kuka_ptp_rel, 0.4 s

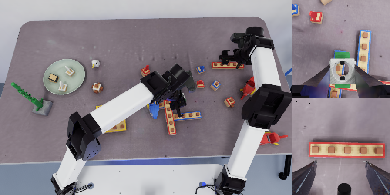R joints -13 133 122 -56 -4 -10, 536 -404 83, 38 0 -93, -2 -100 0, 69. L joints -53 125 118 -52 5 25, 324 -136 143, 21 -46 -86, -97 -23 -12, 31. Camera 2 5 866, 41 -1 -91, 0 -100 1

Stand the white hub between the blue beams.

R: GRIP(69.0)
L: PTP_REL {A1 -0.56, A2 1.73, A3 -9.05, A4 10.05, A5 1.58, A6 2.99}
L: GRIP(0.0)
